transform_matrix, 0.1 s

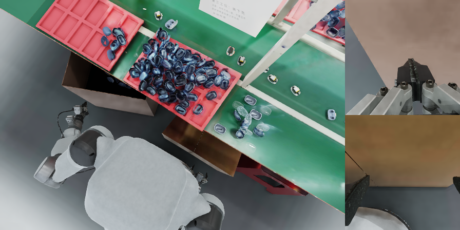R 117 -252 307, 69 -1 -72, 0 -100 1, 100. L 90 661 423, 68 44 -59, 55 -84 0, 0. Camera 118 -21 1765, 15 9 -98, 52 -85 0
right matrix: 0.724 -0.002 0.689 0.117 0.003 -1.000 -0.006 -0.252 0.689 0.007 -0.724 0.307; gripper: 0.100
left matrix: 0.493 0.548 0.676 0.090 0.324 -0.836 0.442 0.661 0.808 0.001 -0.590 0.423; gripper: 0.000

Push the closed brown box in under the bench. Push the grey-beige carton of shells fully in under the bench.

right matrix: 0.719 -0.002 0.695 0.121 -0.001 -1.000 -0.001 -0.218 0.695 0.000 -0.719 0.293
left matrix: 0.481 0.575 0.662 0.082 0.340 -0.818 0.463 0.695 0.808 0.002 -0.589 0.413
